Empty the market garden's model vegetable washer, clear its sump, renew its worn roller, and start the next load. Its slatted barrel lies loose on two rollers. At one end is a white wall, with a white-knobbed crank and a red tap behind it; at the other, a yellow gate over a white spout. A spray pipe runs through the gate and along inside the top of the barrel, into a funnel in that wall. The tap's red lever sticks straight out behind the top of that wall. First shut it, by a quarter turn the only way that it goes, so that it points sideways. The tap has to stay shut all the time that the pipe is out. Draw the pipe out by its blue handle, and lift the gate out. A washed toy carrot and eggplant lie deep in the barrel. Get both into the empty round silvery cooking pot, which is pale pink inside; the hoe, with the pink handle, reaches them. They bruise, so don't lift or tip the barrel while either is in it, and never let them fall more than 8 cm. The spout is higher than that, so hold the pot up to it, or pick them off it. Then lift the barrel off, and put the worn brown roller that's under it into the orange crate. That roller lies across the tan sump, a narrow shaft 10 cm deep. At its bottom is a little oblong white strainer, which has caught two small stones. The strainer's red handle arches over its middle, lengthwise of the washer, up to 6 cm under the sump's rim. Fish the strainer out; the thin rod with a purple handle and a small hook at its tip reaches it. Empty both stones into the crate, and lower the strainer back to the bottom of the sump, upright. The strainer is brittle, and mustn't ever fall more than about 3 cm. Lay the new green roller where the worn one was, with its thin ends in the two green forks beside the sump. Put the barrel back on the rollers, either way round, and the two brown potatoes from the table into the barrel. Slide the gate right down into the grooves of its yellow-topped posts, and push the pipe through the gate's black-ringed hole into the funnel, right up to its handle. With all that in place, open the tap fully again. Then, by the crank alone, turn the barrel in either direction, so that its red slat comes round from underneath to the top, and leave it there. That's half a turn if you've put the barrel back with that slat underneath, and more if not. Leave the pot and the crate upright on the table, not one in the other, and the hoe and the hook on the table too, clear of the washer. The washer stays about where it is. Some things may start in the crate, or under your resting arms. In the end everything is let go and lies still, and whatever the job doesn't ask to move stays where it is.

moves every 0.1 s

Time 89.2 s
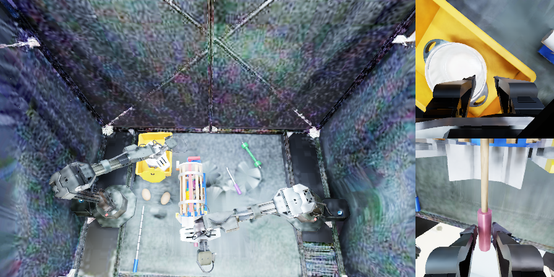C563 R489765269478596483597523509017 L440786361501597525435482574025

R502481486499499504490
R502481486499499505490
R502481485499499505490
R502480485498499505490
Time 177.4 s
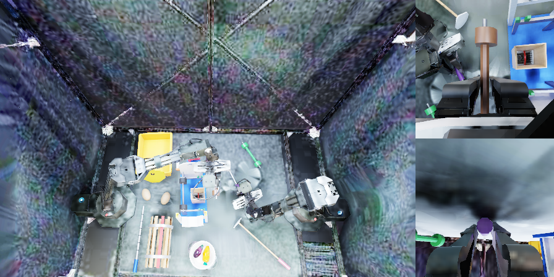C563 R542804331469564570409501459016 L513758331521593471598478501012

R497481500 L510491531503496494490
R494478500498502504490 L502493531502495496490
R490473498496504506490 L498494535502493497490
R487467499496507508490 L496493544503491496490
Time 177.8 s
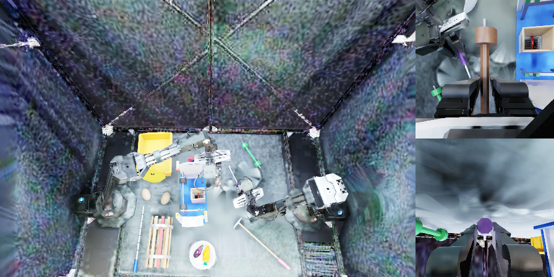C563 R542799331470566569407499462016 L514756342527593475596474507012

R488474499497505507490 L497494536503493497490
R487477498496506507490 L493496535502494498490
R485478497494508508490 L490498535502494498490
R483476497493509510490 L487499541502492499490
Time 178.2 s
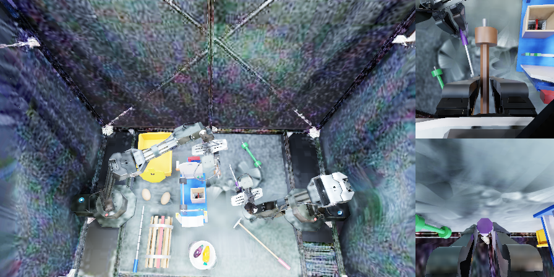C563 R540793330473568568405491471016 L512755354531593480595471513012

R485480498495507508490 L488500534501493499490
R485480498495507508490 L483502531501494500490
R484479497494508509490 L480505530500495501490
R482477497493509509490 L475504535500494501490
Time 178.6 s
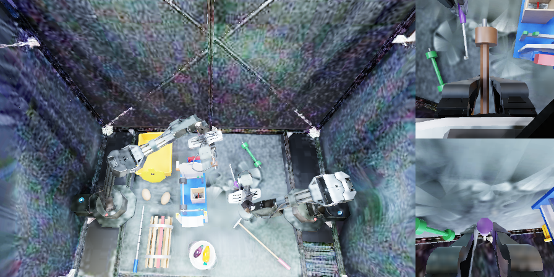C563 R537789329476571566403483482016 L507757364531593482594472520012

R485481498495506508490 L480500528500495500490
R485481498495506508490 L476499525500496500490
R484479498494507509490 L472500522500497501490
R481476497493508510490 L466501524499497501490
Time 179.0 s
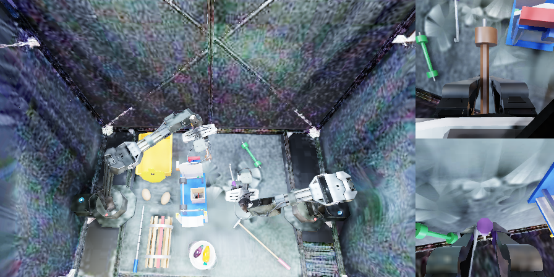C563 R534786328477575562403477492016 L499760373530594483594475524012

R485479499495506508490 L473499520500497501490
R485479498495506508490 L470499517499498501490
R484478497494507508490 L466502513499499502490
R481475497493508509490 L460503514498499503490
